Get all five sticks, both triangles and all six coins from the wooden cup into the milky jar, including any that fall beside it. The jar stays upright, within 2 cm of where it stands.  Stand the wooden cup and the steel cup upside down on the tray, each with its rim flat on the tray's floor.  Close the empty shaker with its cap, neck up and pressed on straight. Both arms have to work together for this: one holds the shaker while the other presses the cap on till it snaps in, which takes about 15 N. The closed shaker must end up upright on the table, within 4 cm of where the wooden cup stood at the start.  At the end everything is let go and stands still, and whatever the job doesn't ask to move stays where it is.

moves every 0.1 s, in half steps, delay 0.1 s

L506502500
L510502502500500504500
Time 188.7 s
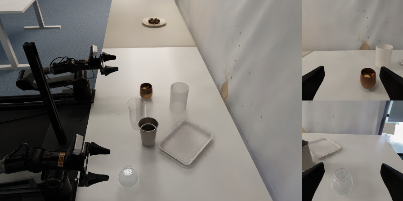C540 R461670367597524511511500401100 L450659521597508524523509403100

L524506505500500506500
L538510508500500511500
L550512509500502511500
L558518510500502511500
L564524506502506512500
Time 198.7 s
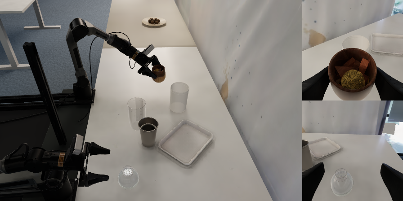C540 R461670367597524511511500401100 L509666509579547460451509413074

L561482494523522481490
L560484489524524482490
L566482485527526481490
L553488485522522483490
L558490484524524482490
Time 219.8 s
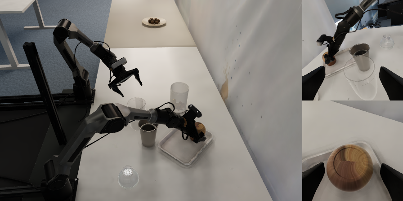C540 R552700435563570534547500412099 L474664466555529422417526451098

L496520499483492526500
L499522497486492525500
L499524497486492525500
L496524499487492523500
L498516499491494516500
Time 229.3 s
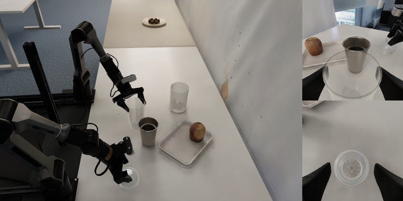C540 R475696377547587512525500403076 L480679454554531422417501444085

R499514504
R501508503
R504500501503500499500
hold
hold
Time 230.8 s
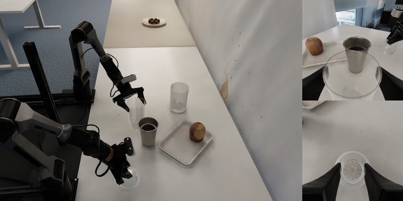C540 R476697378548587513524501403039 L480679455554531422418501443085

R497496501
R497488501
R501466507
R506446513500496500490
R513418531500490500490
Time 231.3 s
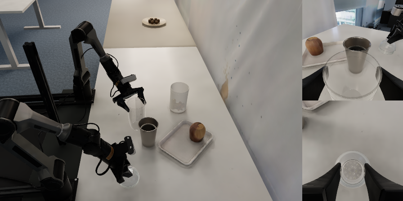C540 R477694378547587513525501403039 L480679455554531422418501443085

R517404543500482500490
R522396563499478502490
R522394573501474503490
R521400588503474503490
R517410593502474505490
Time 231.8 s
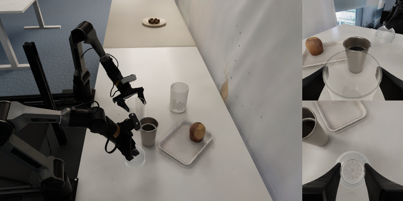C540 R483673390547586521537503407039 L480679455554531422418501443085

R512424606502472505490
R507430613502472505490
R501448606503476503490
R496462595503480503490
R494472586503482503490
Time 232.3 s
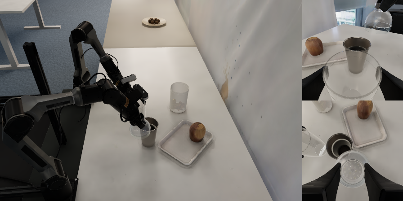C540 R487658411541585532555505416039 L480679455554531422418501443085

R495484556500488504490
R492484557499488502490
R488484568499486502490
R486480583499482502490
R490486558499488502490
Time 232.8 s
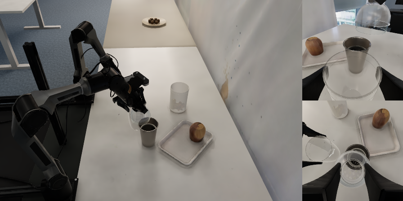C540 R487654426537585538563507423039 L480679455554531422418501443085

R489490556496486500490
R486490563496486500490
R482488577494482498490
R484492556494486498490
R484498552494486498490
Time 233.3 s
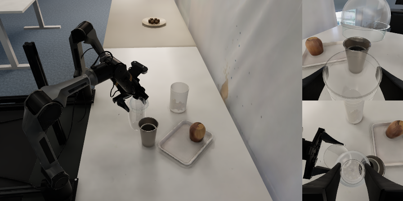C540 R484651441532585542572507431039 L480679455554531422418501443085

R484504550492486499490
R484504550492486499490
R485506543492488499490
R487510532493490497490
R490512524493490497490
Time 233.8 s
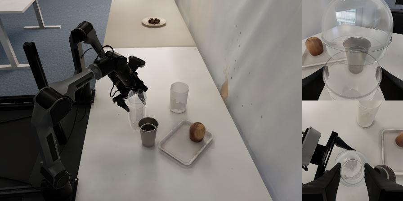C540 R482652452529586542578504438039 L480679455554531422418501443085

R491512518493492497490
R494510515493492497490
R495508513493494497490
R494506509493494497490
R497508503495496496490
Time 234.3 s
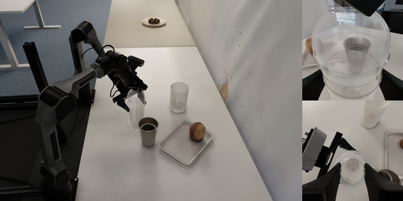C540 R481654456527587541581502441039 L480679455554531422418501443085

R496510499
R497506497498500499490
R498502495
R500498496
R497498497
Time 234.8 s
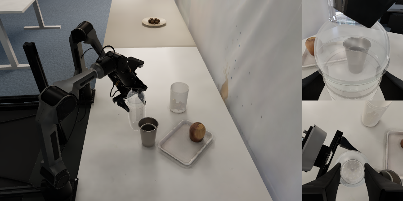C540 R480656456527587540581502442039 L480679455554531422418501443085

R497496497
R496496499
R496496499
R496496499
R496496499
R496496499
R496496499
R499496497
R499496497
R499496497
R499496497
R501496498
R501498498
R503502499
R502506501
R502508501
R502512501
R503510499
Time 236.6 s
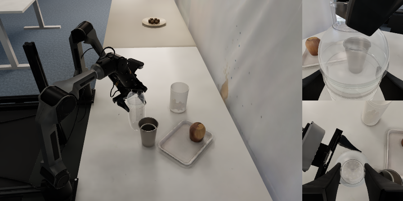C540 R480658455527588540581502442039 L480679455554531422418501443085

R502508501
R502508501
R502506501
R502506501
hold
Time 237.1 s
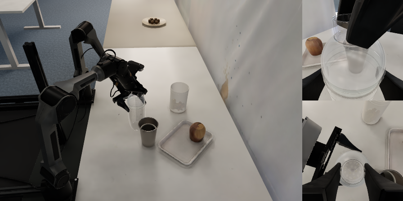C540 R480660455527588540581502441039 L480679455554531422418501443085

hold
hold
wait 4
R493526491491500505490
R488556482484500513490
R484580476476500518490
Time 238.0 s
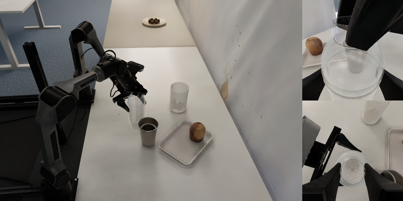C540 R480661456527588540581501442039 L480679455554531422418501443085

R484576476476500518490
R477594467466502525490
R468620457457502532490
R465626452454502534490
R458646438448500538490
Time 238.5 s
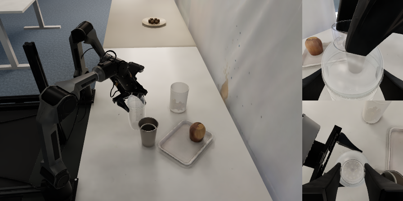C540 R480663456526589538581501442039 L480679454554531422418500443085

R458636438451502536490
R459628441454502534490
R449648428448502539490
R449648428448502539490
R451644429448502538490
R451640429450502538490
R451640429450502538490
R451640429448502538490
R448640430448502538490
R449640428450502538490
R451640429450502538490
R451640429448502538490
R449640428448502538490
R449640428450502538490
R451640429450502538490
R451640429448502538490
R500500500500500500490
hold
R498530495491500505490
R495534491491500507490
R495534491491500507490
R500520496494500504490
R502504501499500502490
R500506500499500502518
R500508500497500501518
R500508500497500501515
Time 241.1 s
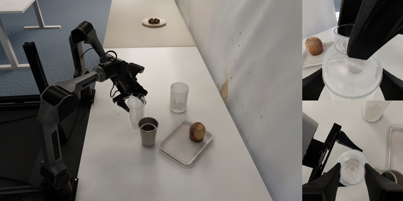C540 R480663456526589537582501442047 L480679454554531422418501443085

R499508502
R500508500
R500508500
R500508500
R499500497
R498494495
R494472489
R488452482
R493442469503504497540 L500496500
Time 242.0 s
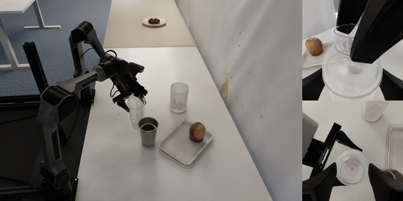C540 R480661455526589537582500442055 L480679454554531422418501443085

R502444458506508491540 L500490500
R522478444510512487530 L503482510499496502490
R539514434512518481511 L505474519499494502490
R536524452510514487500 L504476517
R535534456510514487500 L510476530496490499490
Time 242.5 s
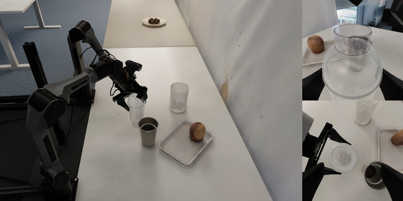C540 R482656446535585540579497438099 L480679456555534424419500442085

R532540452510514485500 L513476544495486496490
R531546448511516483500 L513478553495482496490
R528552445513516484500 L513482563496478499490
R525552443516516483500 L512486572496476499490
R521546448515514484500 L513488570496476499490
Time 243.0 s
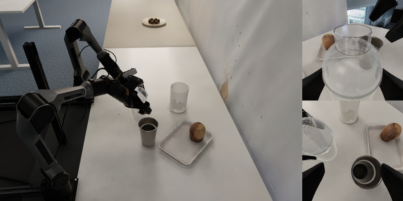C540 R487666436547578542572493431099 L483677466564533431426501433085

R512544449517512485500 L514490574494474498490
R504544448520512487500 L514488579495474496490
R501536453520510488500 L511486571495476496490
R497530458520510488500 L512482572496476494490
R494524461520508488500 L512482574496476494490
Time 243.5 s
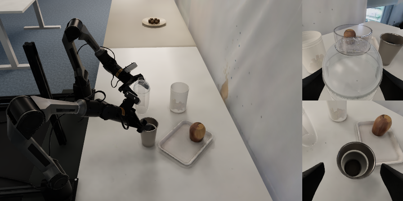C540 R487676425557568545566494425099 L486677483576535445441501419085

R493520469519508490500 L510482566496478494490
R496514479514506493500 L511484569494476493490
R497510486510506496500 L512484574494476493490
R500506489510506497500 L510482566494478493490
R502504494506504500500 L511484569496476494490
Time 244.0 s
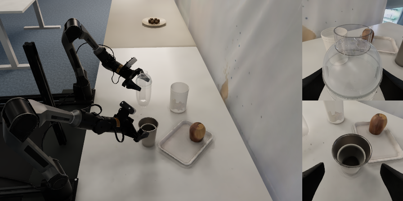C540 R485680420562560550564497423099 L488677498585535459456501410085

R505502498 L510486566496478494490
R504502500 L510486562496480494490
R504502500 L510492556496482494490
R505502498 L510496545496486494490
R505504498 L509496536497488492490
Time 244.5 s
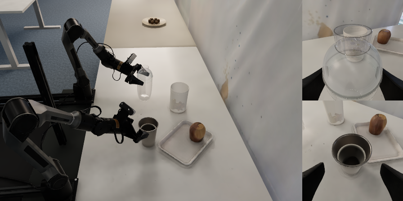C540 R485680420563559551564498423099 L489678511589535472470501405085

R505504498 L507490524497492492490
R505504498 L507494516497494492490
R503504497 L504500510496496494490
R503504497 L503504510496496494490
R503504497 L501502507496496494490
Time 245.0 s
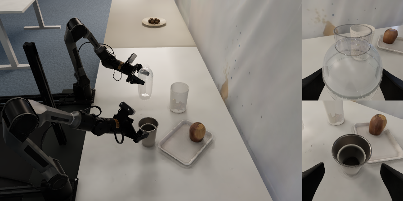C540 R485680420563559551564498423099 L490679514591534475474501404085

R503504497 L501504507496496494490
R503504497 L500506506497496497490
R503504497 L501502503
R503504497 L502498501499500497490
R503504499 L503498499498500499515
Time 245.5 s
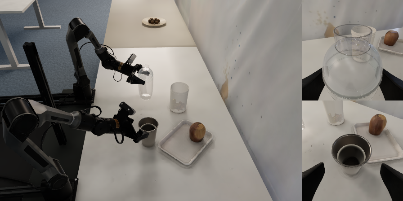C540 R485680420563559551564498423099 L490679515592532476475501403085

R503504499 L502498501498500499515
L503500499498500499512
hold
hold
hold
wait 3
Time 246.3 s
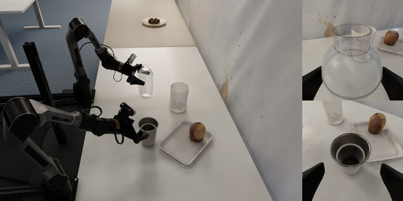C540 R486680419563560550563499422099 L490680515592532476475500403098

L502496501
L502496501
L502496501
L502496501
L502496501
L502496501
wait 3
R506502507 L497492501
R509504514501498498500 L495486502
R522512526504498495500 L487470501
R529520535507498494500 L480454503
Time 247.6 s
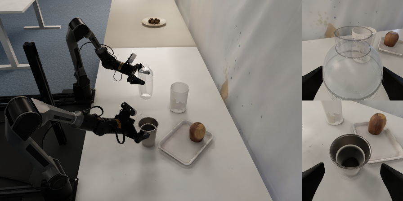C540 R487681421563559550563499422099 L490678515592531476475500403098

R533530537504498495500 L473448504
R531532532 L472450506
R524528527501498496500 L474460505
R517522522 L477468504
R514514519 L481474505
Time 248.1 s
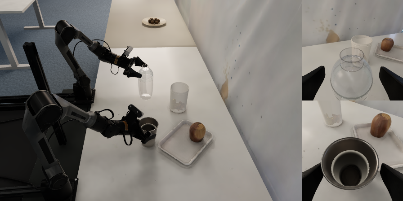C540 R494688426564557552563500422099 L486667516592529475474500403098

R511510515501498496500 L483478506
R507508514 L486484507
R504506510 L489488506
R503506510 L489490506
R503506508 L489488506
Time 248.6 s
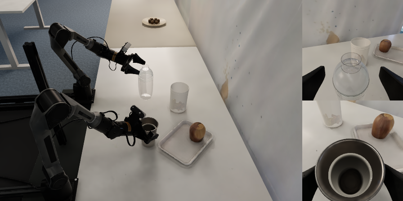C540 R496690428565556552563500423099 L484663516592530475474499403098

R501504507 L491490507
R497504503 L494494504
R492502499499500502500 L495498502
R492502499 L497498501
R492504499
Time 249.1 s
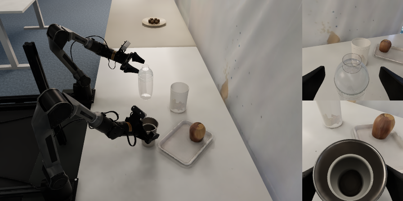C540 R497691429565555553563500423099 L483662517592530475474499403098

R492504499 L497500503
R490504498 L497498503
R490502498
R492504499
R492504499
R492502499
R490502498
R490504498
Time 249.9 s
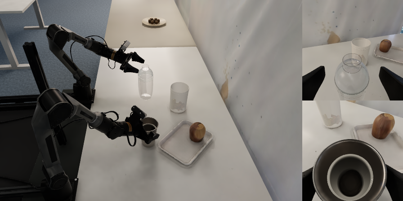C540 R497691429565555553563500422099 L483661517592531476474500403098

R490504498
R492504499
R492504499
R490504498497498501460
R490502498497498501460
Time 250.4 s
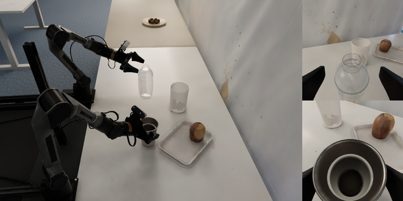C540 R497691429565555553563500422092 L482661517592531476474500403098

R492504499497498501460
R493504497499500502460
R493502497499500502460
R492504499499500502460
R495490502501500498490 L501498498505502498495
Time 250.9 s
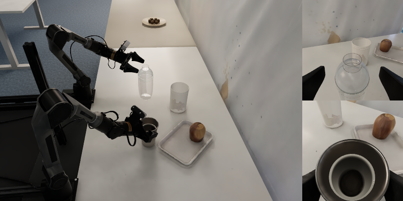C540 R496691429565555553563500423081 L482661517592531476475500403098

R500476506505498493490 L503496497508502497495
R500478504505498493490 L506490496518506492500
R500480504504498495490 L509484495526508489500
R500480504504498495490 L511480489536512484500
R500480504504500495490 L511478487540514481500
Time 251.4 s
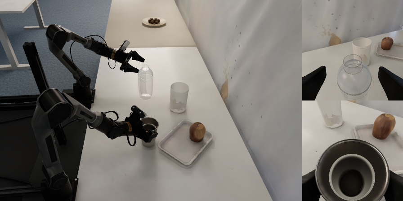C540 R496691429565555553564499423081 L483661517592530476472510405094

R500480504504500495490 L510478485543516478500
R500480504504500495490 L507480483543516478500
R500480506504500495490 L504480480543518478500
R500480504504500495490 L503480475543518478500
R500480504504500495490 L501482470542520476500
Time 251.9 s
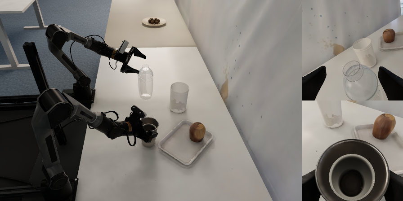C540 R496691429565555553564499423081 L484658515593527475466542416094

R500480504504500495490 L498482467542520476500
R500480506504498495490 L493484463540522475500
R500480506504498495490 L488492459537522476500
R500480504504500495490 L484496453537524476500
R500480504504500495490 L484498448537524476500
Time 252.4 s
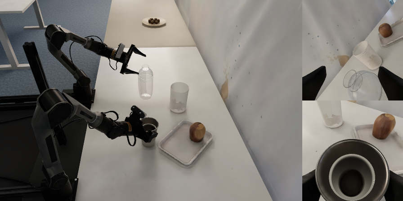C540 R496691429565555553564500423081 L484656510593521470464570438094

R498472506505500498490 L482498448536524475500
R497462507504502501490 L480498447536524475500
R497456507503502503490 L480500447536524474500
R497448507505502504490 L479500444536524474500
R496430516509508510490 L479502444536526474500
